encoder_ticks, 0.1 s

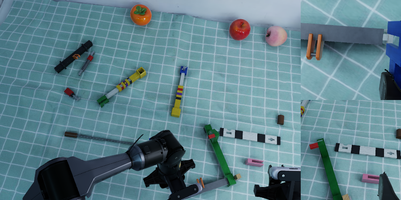R joints 1 35 -35 4 44 -10, 207 -282 234, 76 6 -64, 11 -99 4, 24. L joints -54 109 -79 -14 66 99, 167 -30 84, -17 -14 -98, -50 86 -3, 20. Camera -5 3 1022, 41 6 -91, 15 -99 0
2065,2442,1652,2094,2547,1939,24,1428,3284,1149,1888,2794,3169,20

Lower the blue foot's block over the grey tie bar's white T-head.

2041,2435,1659,2123,2527,1947,24,1419,3310,1174,1924,2757,3197,0
